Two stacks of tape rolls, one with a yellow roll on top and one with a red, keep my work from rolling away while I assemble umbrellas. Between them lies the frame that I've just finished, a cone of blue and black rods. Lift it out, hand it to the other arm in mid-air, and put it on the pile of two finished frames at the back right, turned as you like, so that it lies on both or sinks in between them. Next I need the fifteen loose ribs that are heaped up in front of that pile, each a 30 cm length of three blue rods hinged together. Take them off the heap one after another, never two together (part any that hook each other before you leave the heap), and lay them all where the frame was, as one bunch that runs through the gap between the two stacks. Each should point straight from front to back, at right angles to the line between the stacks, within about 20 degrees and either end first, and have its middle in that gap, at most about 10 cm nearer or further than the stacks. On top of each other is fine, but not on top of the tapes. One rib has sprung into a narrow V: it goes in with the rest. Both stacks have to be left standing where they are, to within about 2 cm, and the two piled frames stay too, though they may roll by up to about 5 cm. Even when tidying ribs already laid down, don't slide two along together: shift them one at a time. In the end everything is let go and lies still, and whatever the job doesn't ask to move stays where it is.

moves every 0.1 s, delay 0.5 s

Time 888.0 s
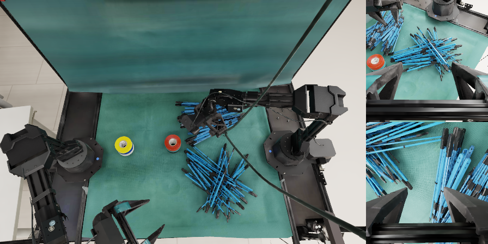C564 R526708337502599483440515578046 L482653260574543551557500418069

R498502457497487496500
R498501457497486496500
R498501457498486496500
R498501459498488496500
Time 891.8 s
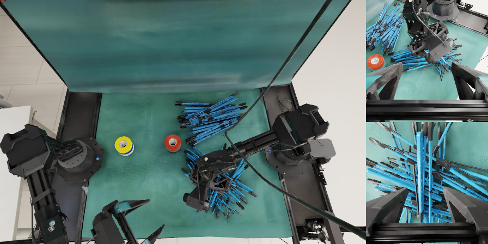C564 R531721286529594483413534537046 L482653260574543551557500418069

R507512500
R507512500
R506509500
R505506501
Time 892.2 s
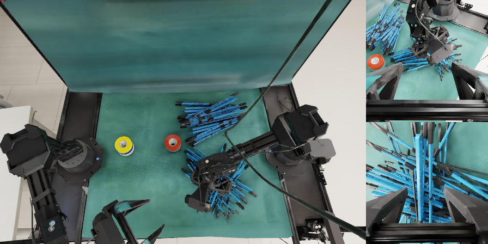C564 R532725286529594483413533537046 L482653260574543551557500418069

R505505502
R505504501
R505504501
R505504501
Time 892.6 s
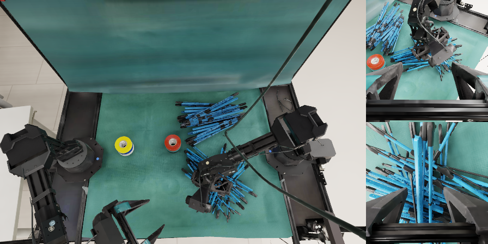C564 R532728285529594483413533537046 L482653260574543551557500418069

R504503501
R502502501
hold
hold
R500500500500500500460
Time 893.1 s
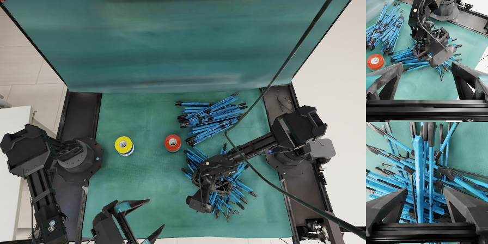C564 R533728285530594483413534537046 L482653260574543551557500418069

R500500500500500500460
R500500500500500500469
R500500500500500500481
R500500500500500500481
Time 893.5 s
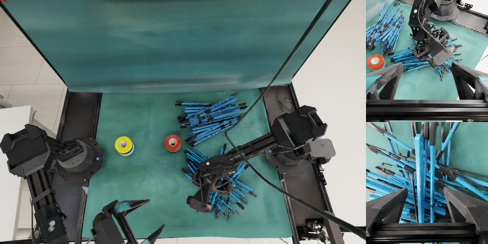C564 R534729285530594483414534537046 L482653260574543551557500418069

R500500500500500500481
R501489500
R501478500500500499490
R499461500501500499490
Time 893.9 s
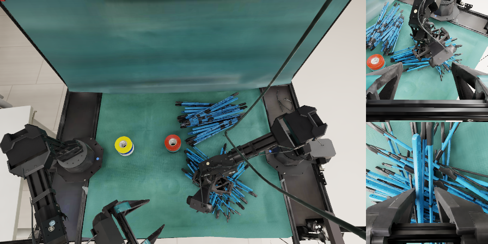C564 R534729285530594483414534537020 L482653260574543551557500418069

R495446499502501501490
R495457499
R496474499
R496487500
R496490499
R495490499
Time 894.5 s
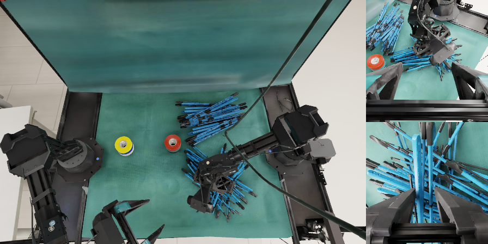C564 R535720286534593485415538537020 L482653260574543551557500418069

R496492499
R498495500
R499498500
hold
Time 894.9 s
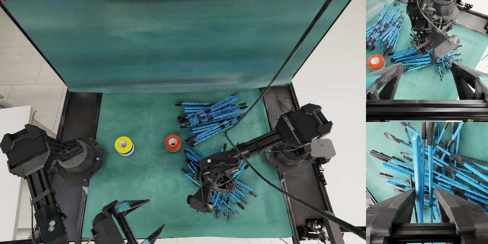C564 R535716286534593485415537537020 L482653260574543551557500418069

hold
hold
R487499508500497502490
R474497515501494504490
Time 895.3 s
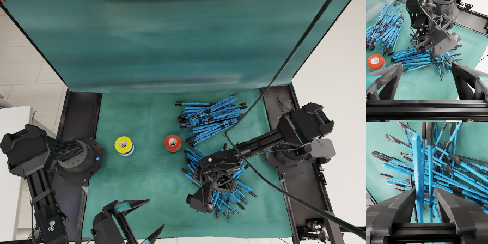C564 R534714285532594485414535538020 L482653260574543551557500418069

R466498522502493504490
R473502521502496502490
R474503521502496502490
R470502522502494503490
R465502524503493504490
R474503520502496502490
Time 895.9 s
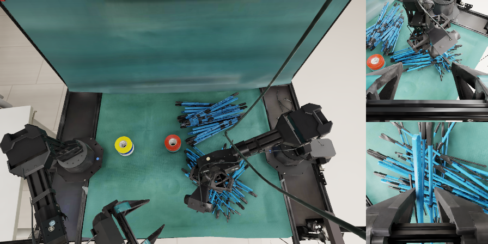C564 R527712288528595487410530532020 L482653260574543551557500418069

R473502521502496503490
R469502523502494504490
R465501525502493504490
R474502521501495502490
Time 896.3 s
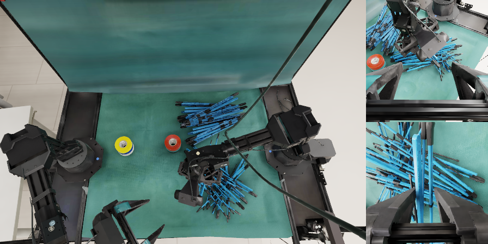C564 R516710294523597491407525526020 L482653260574543551557500418069

R474502521501496503490
R470502522501494504490
R465502525501493504490
R474502521501496503490
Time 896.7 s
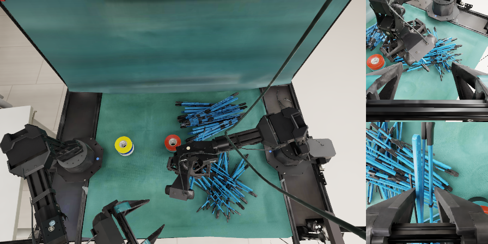C564 R505709299518598494404519519020 L482653260574543551557500418069

R475508522501497504490
R471514522501495506490
R466517524501494507490
R475513520501496505490
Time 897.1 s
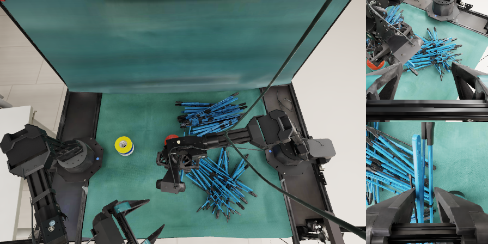C564 R494708305512599496401513511020 L482653260574543551557500418069

R481521518501497503490
R482530516501497503490
R481538515500497503490
R486529513500498503490
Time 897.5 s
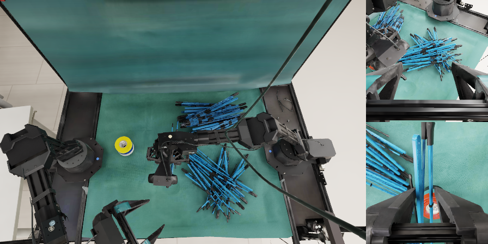C564 R484711311505600497400506504020 L482653260574543551557500418069

R489531512500498501490
R492538511
R493545510500499498490
R495535509
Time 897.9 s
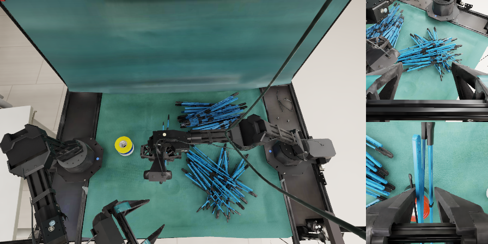C564 R477719314501600497400501500020 L482653260574543551557500418069

R499531508500500498490
R501529506
R503530506500500497490
R504526505500500497490
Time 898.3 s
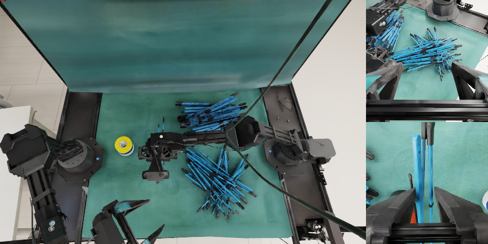C564 R473729317498600497400498498020 L482653260574543551557500418069

R504522505
R503519505
R503518505
R504517505
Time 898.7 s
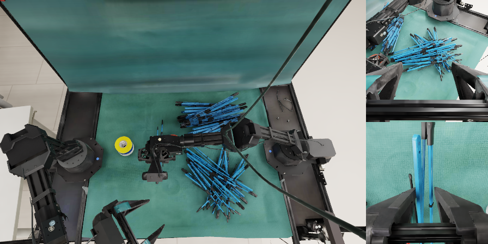C564 R472738317499600497400499497020 L482653260574543551557500418070

R504517505
R504516505
R504514505500500497490
R504511505
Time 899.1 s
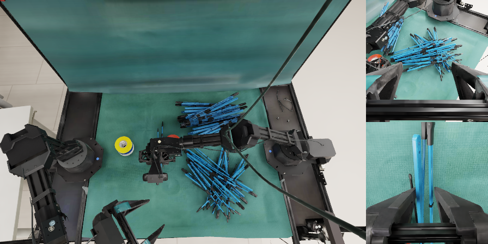C564 R472741317499600497400499497020 L482653260574543551557500418070

R504509505
R502505505
R501505505
R502505505
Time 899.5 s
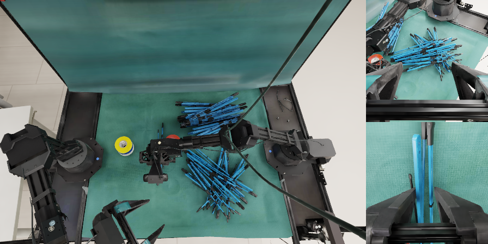C564 R472744317499600497400499497020 L482653260574543551557500418070

R501504505
R501503504
R500502502
hold
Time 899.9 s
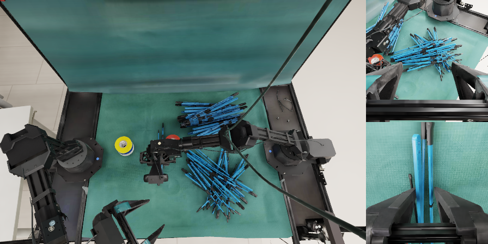C564 R473745317501600497400500497020 L482653260574543551557500418070

hold
hold
hold
R501501501500500500514
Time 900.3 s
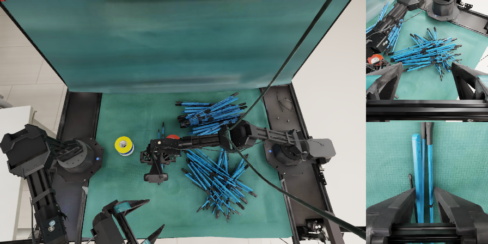C564 R473746318501600497400501497020 L482653260574543551557500418070

R501501501500500500514
R501501501500500500512
hold
R502501499
R502501499
R502501499
R505486499501506500500
R508471499501512500500
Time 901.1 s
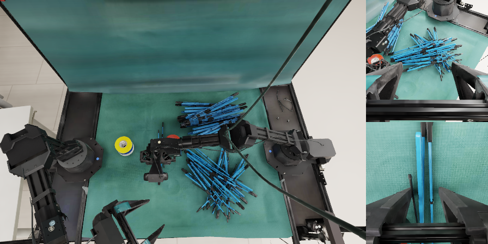C564 R472746319501600497400501497032 L482653260574543551557500418070

R511466499502517501500
R510464498502519503500
R510470498503520503500
R510475497503520503500
R510477495503520503500
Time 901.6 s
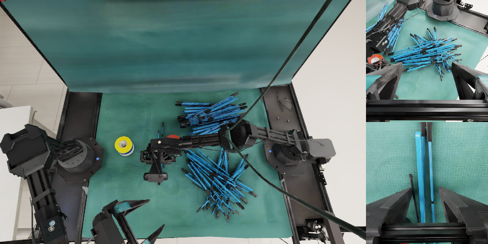C564 R474745319502600498400502504033 L482653260574543551557500418070

R511479493503519503500
R511480492503519503500
R511481491503519503500
R511482492503519502500
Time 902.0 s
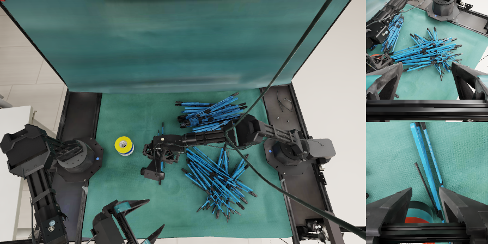C564 R478738321501600501405501530033 L482653260574543551557500418070

R511482492503519502500
R512483493503519502500
R512483493503519502500
R512483493503519502500
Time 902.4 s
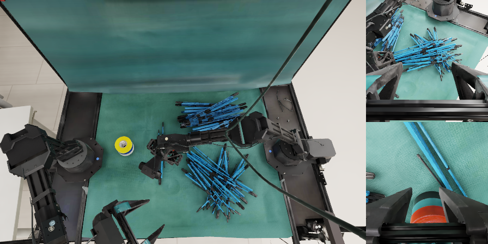C564 R482735322501600505416498555033 L482653260574543551557500418070

R512483493503519501500
R512483493503519501500
R512484493503519501500
R512484493503519501500
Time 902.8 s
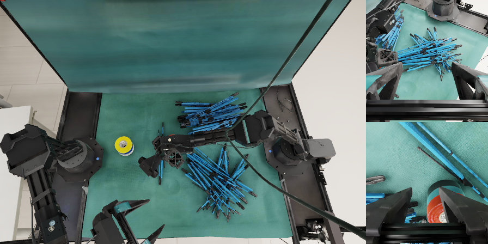C564 R486732322503600508433496574033 L482653260574543551557500418070

R513484493503519501500
R513485493502519500500
R513484494502519500500
R513485494502519500500
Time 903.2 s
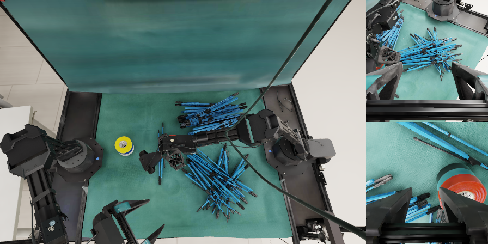C564 R490730322506599511455493589033 L482653260574543551557500418070

R513485494502520500500
R513485494502520500500
R513485495502520499500
R513485495502519499500
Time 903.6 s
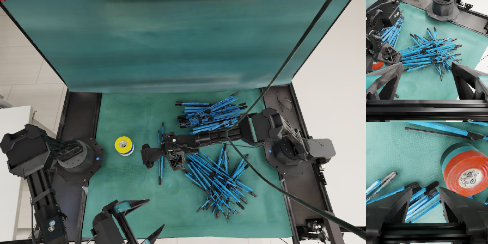C564 R494728322510599512479491597033 L482653260574543551557500418070

R513486496502520499500
R513485497502520499500
R514486498502520499500
R513486499501519500500
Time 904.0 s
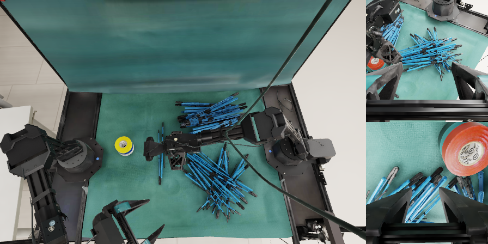C564 R499725322515598511505488599033 L482653260574543551557500418070

R512488499501517499500
R509488499501514500500
R510489498501513499500
R509489498501513500500
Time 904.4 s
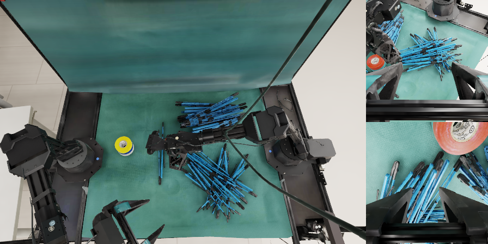C564 R503723320521597509529485595033 L482653260574543551557500418070

R510489499501514500500
R507490499501509500500
R504492499501504500500
R503493499
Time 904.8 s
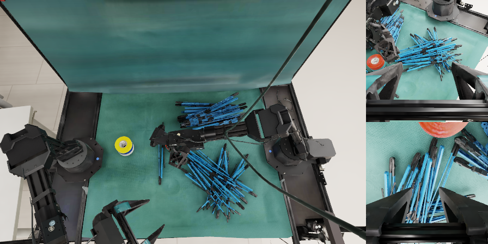C564 R506721320524597505547484587033 L482653260574543551557500418070

R502493499
R501494499
R501494499
R501494499
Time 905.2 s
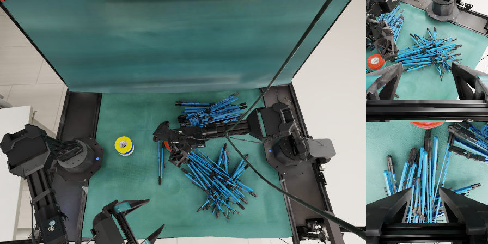C564 R508720320526596503556482581033 L482653260574543551557500418070

R501496499
R501499499
hold
hold
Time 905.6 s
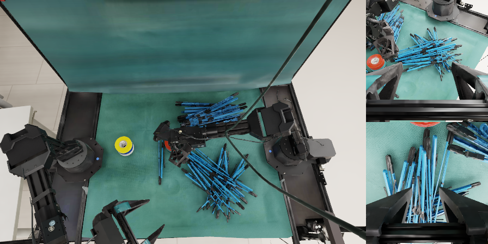C564 R508719320526597503557482580033 L482653260574543551557500418070

hold
hold
R511497489498501501500
R521495478497503502500
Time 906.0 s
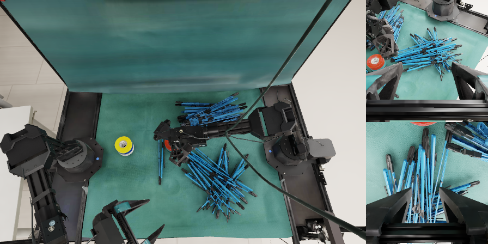C564 R508718321525597503557482580033 L482653260574543551557500418070

R525493471497503503500
R527493468496503503500
R528494468496503502500
R527494471496503502500
R527495471496504502500
R528496470496504502500
R527496470496503501500
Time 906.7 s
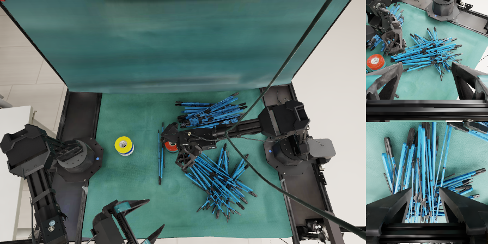C564 R517715313523597499561486578033 L482653260574543551557500418070

R527497470496503501500
R527497470497504501500
R526498472497503501500
R518500480
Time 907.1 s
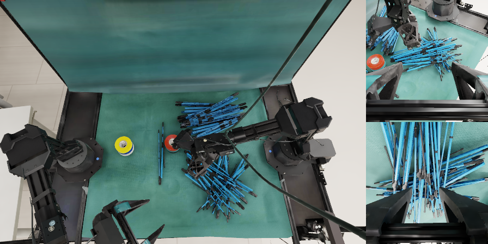C564 R527712303520598494565492575033 L482653260574543551557500418070

R514501484498502500500
R512502486
R512502486498502500500
R511502487
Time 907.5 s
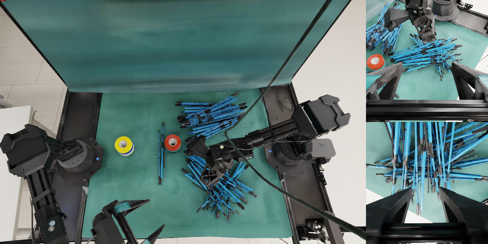C564 R537709293517598490569496572033 L482653260574543551557500418070

R509503490
R507504492500501499500
R505504492
R505505492499501499500
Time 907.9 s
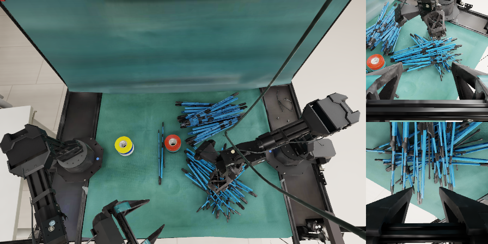C564 R542707288515598487570499571033 L482653260574543551557500418070

R506504493
R505505493
R503505495
R501506497
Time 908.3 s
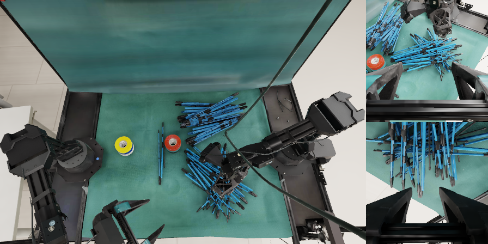C564 R545706285514598486571500570033 L482653260574543551557500418070

R500506499
R500506499
R500506499
R499506499
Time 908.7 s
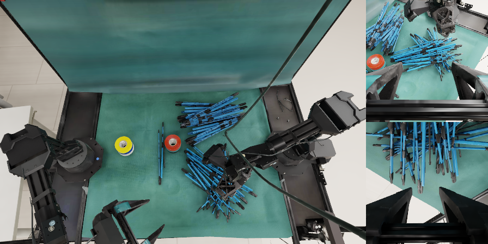C564 R547706283513598485572501570033 L482653260574543551557500418070

R500505499
R500504499
R500502500
hold
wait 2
